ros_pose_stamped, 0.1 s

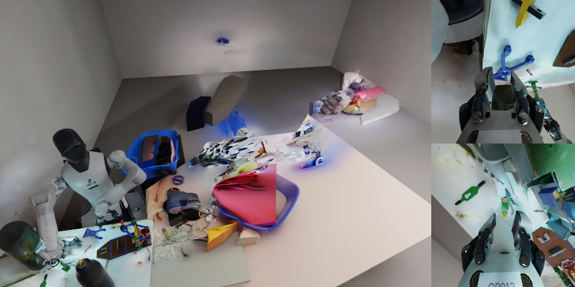R 453 -314 198, -35 -23 -91, -55 83 0, 36. L 282 -57 113, -2 -34 -94, 100 -5 0, 33. Camera 1532 217 1658, -66 42 -62, 53 85 0
right_pose: {position: {x: 0.4535, y: -0.3144, z: 0.1977}, orientation: {x: 0.283, y: -0.934, z: 0.063, w: 0.207}}
right_gripper: {position: 0.0365}
left_pose: {position: {x: 0.2818, y: -0.0567, z: 0.1127}, orientation: {x: 0.714, y: 0.679, z: -0.125, w: 0.116}}
left_gripper: {position: 0.0331}

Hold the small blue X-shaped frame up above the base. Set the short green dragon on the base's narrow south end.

right_pose: {position: {x: 0.4495, y: -0.3183, z: 0.1848}, orientation: {x: 0.282, y: -0.934, z: 0.064, w: 0.207}}
right_gripper: {position: 0.0381}
left_pose: {position: {x: 0.2812, y: -0.0619, z: 0.0980}, orientation: {x: 0.715, y: 0.678, z: -0.126, w: 0.116}}
left_gripper: {position: 0.0344}
